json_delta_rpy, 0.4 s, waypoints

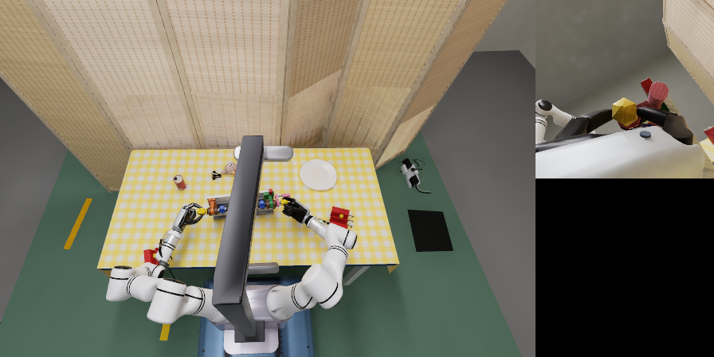R 437 -156 193, 8 77 63, 88 25 -41, 25, tips -7 76 133, -5 124 139, -14 89 85, -32 88 81, -51 93 79. L 405 215 192, 13 -96 25, 99 14 3, 25, tips 13 73 133, 16 121 140, 20 86 84, 37 87 77, 56 94 73. Camera -163 -44 1365, 53 -3 -85, -5 -100 1

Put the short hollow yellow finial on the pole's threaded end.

{"right": {"position": {"x": -2.2, "y": 3.3, "z": -0.1}, "rotation": {"roll": -1.3, "pitch": 16.0, "yaw": 0.1}, "grip": 0.00, "thumb": {"thumb_x": 0.0, "thumb_y": -0.2, "thumb_z": 0.1}, "index": {"index_x": 0.0, "index_y": -0.1, "index_z": 0.0}, "middle": {"middle_x": 0.0, "middle_y": 0.0, "middle_z": 0.2}}, "left": {"position": {"x": 0.2, "y": 0.3, "z": 0.1}, "grip": 0.00, "index": {"index_x": 0.0, "index_y": -0.3, "index_z": -0.1}, "middle": {"middle_x": -0.1, "middle_y": 0.0, "middle_z": -0.1}}}
